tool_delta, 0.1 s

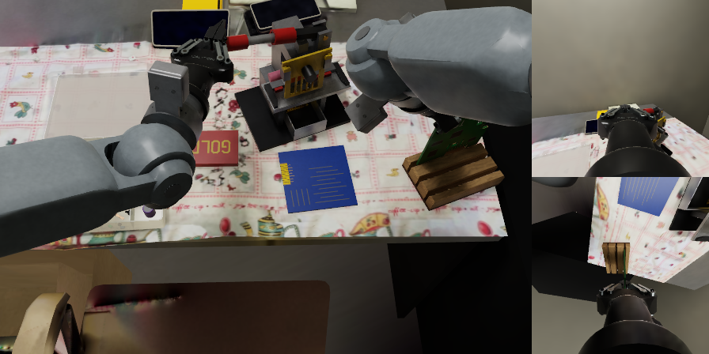R 319 730 495, 58 78 23, -37 0 93, 4. L -67 602 592, 23 18 96, 97 0 -24, 2. Camera 876, 0 88 47, 100 0 0

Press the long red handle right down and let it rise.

R503500504500500500496 L500500500500500500501
